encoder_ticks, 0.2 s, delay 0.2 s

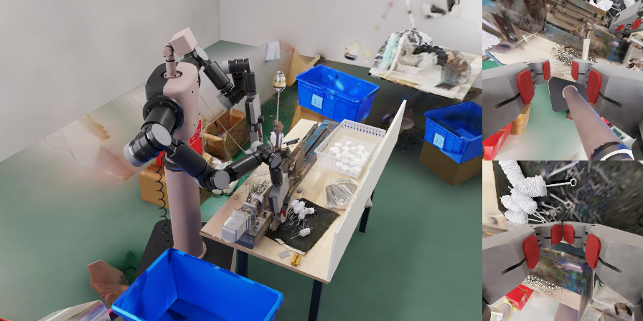R joints -50 98 -143 60 32 -75 -115, 498 -139 17, 12 28 -95, -29 -91 -30, 7. L joints -134 -107 147 -113 -36 133 -80, 359 144 210, 14 -15 -98, -15 -98 13, 49. Camera 457 -1623 1346, -8 82 -56, 99 10 0
1485,3165,425,2728,2413,1193,735,7,529,829,3722,759,1642,3559,1134,49

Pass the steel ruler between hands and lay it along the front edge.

1470,3145,423,2757,2412,1183,729,7,529,829,3722,759,1642,3559,1134,53
